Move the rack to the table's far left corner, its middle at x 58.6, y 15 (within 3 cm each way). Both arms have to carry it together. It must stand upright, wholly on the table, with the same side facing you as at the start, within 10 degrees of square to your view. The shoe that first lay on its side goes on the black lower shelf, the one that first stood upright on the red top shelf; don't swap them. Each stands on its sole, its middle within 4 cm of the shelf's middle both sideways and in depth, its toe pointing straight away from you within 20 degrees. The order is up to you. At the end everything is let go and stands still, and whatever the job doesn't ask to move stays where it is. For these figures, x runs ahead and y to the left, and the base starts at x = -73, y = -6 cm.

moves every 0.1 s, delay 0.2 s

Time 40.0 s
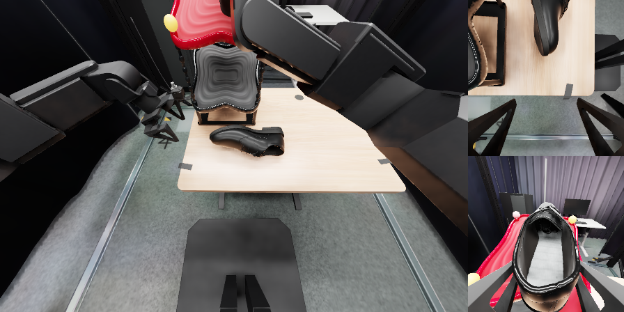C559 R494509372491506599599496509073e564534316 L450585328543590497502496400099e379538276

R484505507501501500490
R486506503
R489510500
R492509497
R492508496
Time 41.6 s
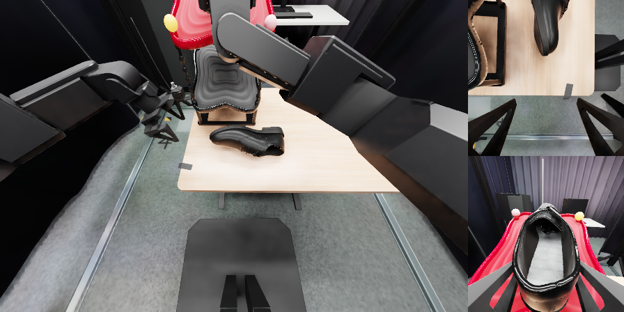C559 R490513375494504600600498506073e558538316 L450585328543590497502496400099e379538276

R496504498
R498503499
R499502500
hold
hold
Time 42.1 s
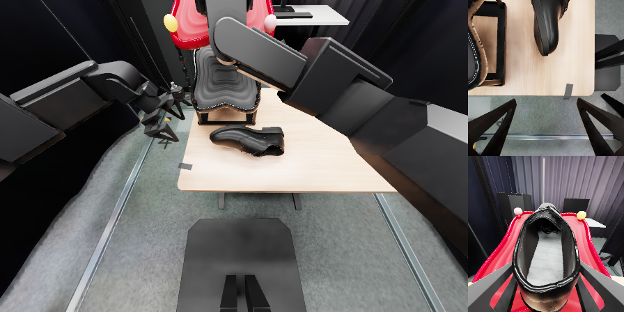C559 R488514374493505600600497507073e557538316 L450585328543590497502496400099e379538276

hold
R499501500500500500528
R499500500500500500528
R500500500500500500525
R503500501500501500506
R504500502
R504500502
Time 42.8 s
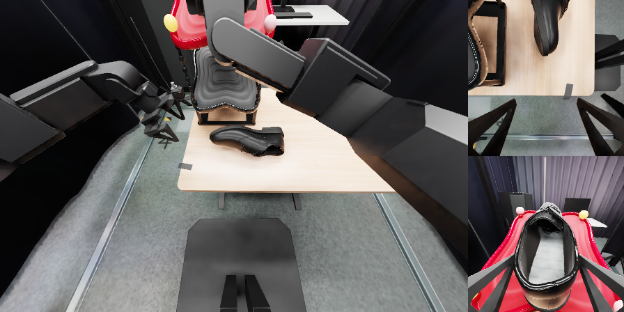C559 R487515374492505600600497508099e556538316 L450585328543590497502496400099e379538276

R503500501
R503500486
R503499471501500499500
R500495462502497499500
R507495463506494496500
R515499467508493493500e530510495
R526509471508493491500e541518491 Le499492501
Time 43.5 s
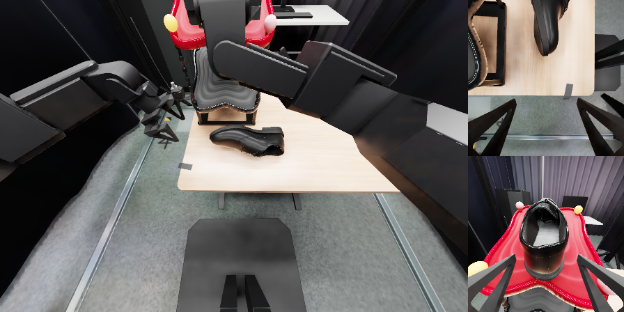C559 R489516363492504600599494508099e561538315 L450585328543590497502496400099e379537276

R525517473506492492500 Le499491501
R527519477507492490500 L496501501
R529518481509491488500 L496501500
R522515488504494492500
R523517489504495492500
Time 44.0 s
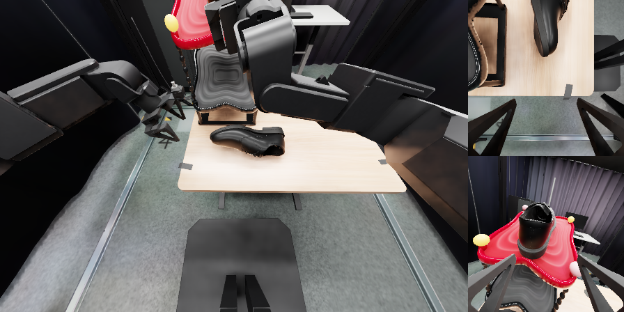C559 R507520352480489597595472516099e585540308 L453583327544590497502496400099e382534275

R520514486508491490500e542510477
R522517488504494492500e538510478
R530519492503497493500
R523512488508492491500
R522512489505494492500
